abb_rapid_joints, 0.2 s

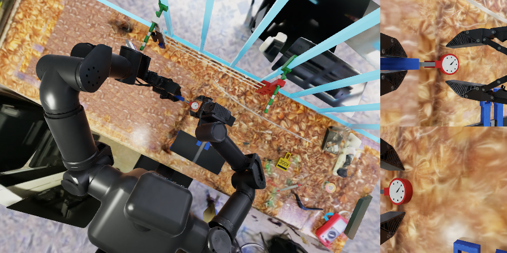R joints 132 -160 -116 -111 -164 -70 -72, 388 54 22, -3 43 -90, -100 -6 0, 66. L joints 48 157 -2 -113 80 -22 -15, 380 158 29, 4 -50 -86, -100 -7 0, 20. Camera 295 32 996, -1 -1 -100, 52 -86 0
T_ROB_R: MoveAbsJ [132.0,-160.1,-115.8,-111.3,-163.6,-69.9,-71.9], vmax, fine, tool0;
T_ROB_R: g_MoveTo 66.0;
T_ROB_L: MoveAbsJ [48.4,157.1,-2.2,-113.0,79.9,-21.6,-14.7], vmax, fine, tool0;
T_ROB_L: g_MoveTo 19.8;

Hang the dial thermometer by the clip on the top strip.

T_ROB_R: MoveAbsJ [132.3,-160.3,-115.7,-110.9,-163.6,-69.5,-71.6], vmax, fine, tool0;
T_ROB_L: g_MoveTo 0.0;
